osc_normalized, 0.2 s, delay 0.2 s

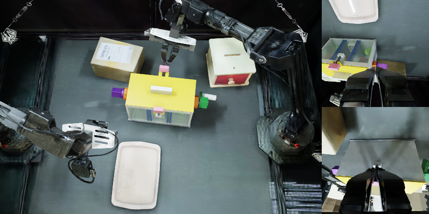R 217 -44 150, -48 21 -85, -23 -97 -11, 0. L -17 138 203, 48 -23 -85, 19 97 -15, 0. Camera -308 -24 1066, 37 0 -93, 0 -100 0

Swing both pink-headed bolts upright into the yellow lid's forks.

[-0.063, 0.010, 0.020, -0.004, 0.003, -0.005, 1.00, 0.000, 0.000, 0.000, 0.000, 0.000, 0.000, 1.00]
